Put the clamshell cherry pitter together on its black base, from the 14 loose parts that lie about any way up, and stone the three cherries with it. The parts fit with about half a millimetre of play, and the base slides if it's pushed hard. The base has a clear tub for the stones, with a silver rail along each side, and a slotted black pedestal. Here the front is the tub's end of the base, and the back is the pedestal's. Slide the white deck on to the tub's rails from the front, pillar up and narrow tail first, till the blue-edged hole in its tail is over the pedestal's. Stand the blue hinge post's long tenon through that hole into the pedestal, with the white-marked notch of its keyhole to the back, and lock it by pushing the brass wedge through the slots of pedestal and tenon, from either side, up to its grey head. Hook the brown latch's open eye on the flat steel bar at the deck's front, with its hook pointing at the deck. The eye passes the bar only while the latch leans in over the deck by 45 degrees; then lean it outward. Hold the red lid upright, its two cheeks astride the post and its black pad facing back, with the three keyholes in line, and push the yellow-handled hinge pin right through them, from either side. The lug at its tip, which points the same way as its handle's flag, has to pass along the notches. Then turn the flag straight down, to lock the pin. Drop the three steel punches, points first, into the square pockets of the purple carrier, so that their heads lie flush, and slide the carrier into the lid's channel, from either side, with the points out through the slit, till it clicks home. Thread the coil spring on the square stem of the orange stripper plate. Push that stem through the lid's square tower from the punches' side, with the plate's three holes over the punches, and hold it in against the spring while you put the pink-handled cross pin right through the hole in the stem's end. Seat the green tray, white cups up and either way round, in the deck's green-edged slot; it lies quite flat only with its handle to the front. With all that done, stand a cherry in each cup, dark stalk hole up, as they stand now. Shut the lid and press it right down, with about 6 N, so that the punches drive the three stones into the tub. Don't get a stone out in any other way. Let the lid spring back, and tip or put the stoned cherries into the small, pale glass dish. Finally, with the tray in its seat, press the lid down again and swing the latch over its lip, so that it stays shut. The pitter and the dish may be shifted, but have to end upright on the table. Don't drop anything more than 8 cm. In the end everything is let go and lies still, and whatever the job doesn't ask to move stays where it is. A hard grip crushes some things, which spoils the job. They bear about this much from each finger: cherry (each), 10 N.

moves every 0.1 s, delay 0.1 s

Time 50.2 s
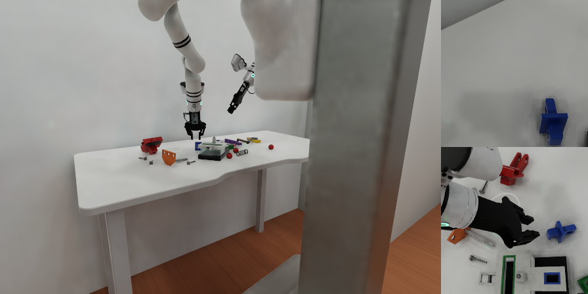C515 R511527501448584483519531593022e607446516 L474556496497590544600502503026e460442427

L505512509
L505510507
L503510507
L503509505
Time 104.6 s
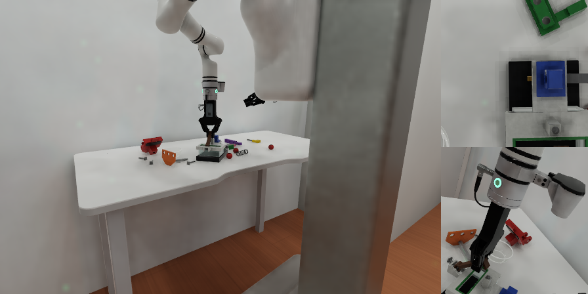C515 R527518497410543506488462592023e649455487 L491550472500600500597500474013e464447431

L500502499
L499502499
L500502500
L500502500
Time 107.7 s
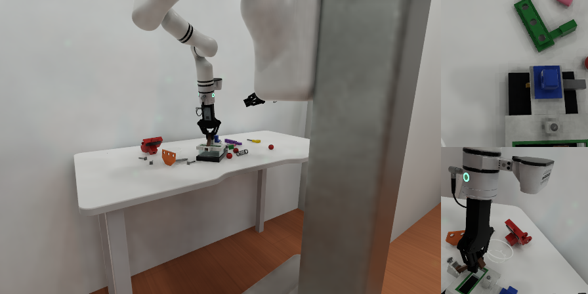C515 R527518497410543506488462592023e649455487 L491551471507596527596500474013e453449413

L497496491517499495490
L496496491517499495490
L496496490517499495490
L496497490518499495490
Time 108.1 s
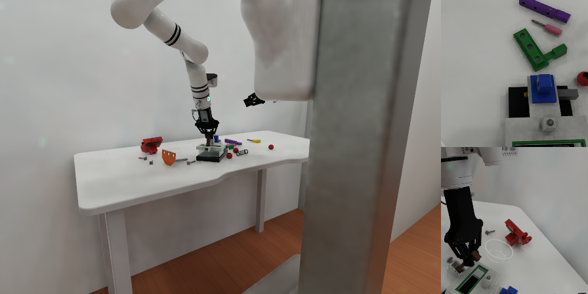C515 R527518497410543506488462592023e649455487 L490549468514584553596501473013e450456387

L496498489518499494490
L496499489518499494490
L496499489517499495490
L497501489517499494490
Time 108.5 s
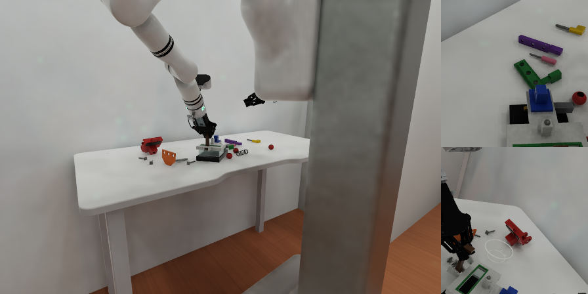C515 R527518497410543506488462592023e649455487 L489547466519567571596501473013e456463366

L498501490518499494490
L498502490518498494490
L498502491516498494490
L499502494509499496490
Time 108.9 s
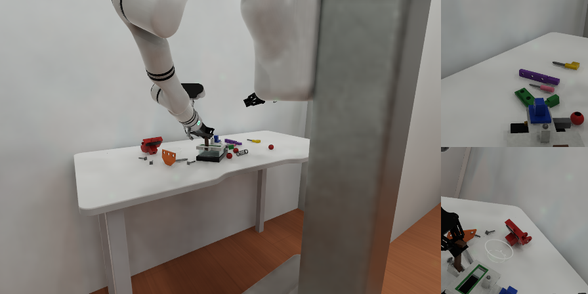C515 R527518497410543506488462592023e649455487 L488547462523542588597501474013e470472355

L499503495509499497490
L498503494513500497490
L498503496511499496490
L498502497508500497490
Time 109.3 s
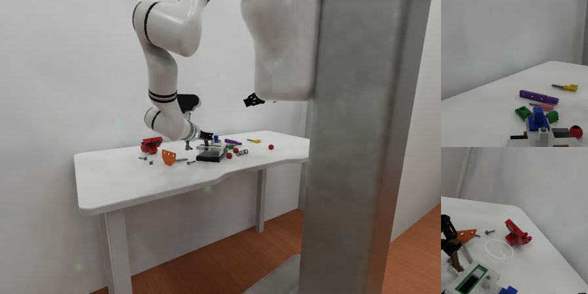C515 R527518497410543506488462592023e649455487 L488548460525528593597501474013e477478357

L499502498509500498490
L499501499506500499490
hold
hold
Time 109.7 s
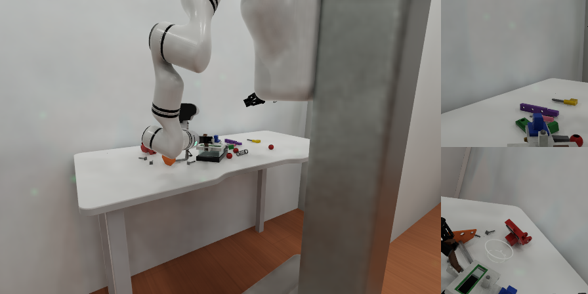C515 R527517497410543506488462592023e649455487 L488548458525519595597501474013e480484365

hold
hold
L499500501500500500514
L499500501500500500511
L499500501500500500509
